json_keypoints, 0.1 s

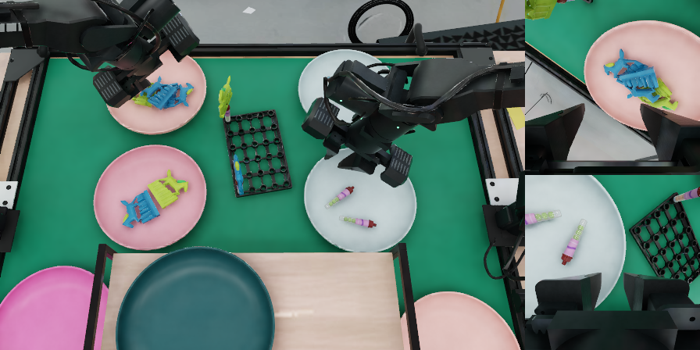R 97 -144 69, 3 36 -93, 42 84 34, 24. L 265 162 95, 41 -16 -90, -47 81 -36, 67. Camera -220 -14 749, 39 -1 -92, -1 -100 0
{"right": {"points": [93.2, -187.1, 180.7, 87.7, -162.4, 61.4, 106.0, -125.2, 76.4]}, "left": {"points": [216.0, 182.2, 203.0, 245.1, 197.7, 79.6, 285.6, 127.3, 111.1]}}

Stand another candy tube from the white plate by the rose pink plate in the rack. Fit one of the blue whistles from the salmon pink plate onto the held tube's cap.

{"right": {"points": [92.3, -192.9, 180.4, 79.5, -169.4, 61.4, 101.7, -133.4, 74.3]}, "left": {"points": [221.3, 180.8, 201.5, 238.3, 199.1, 76.1, 287.0, 130.7, 103.9]}}
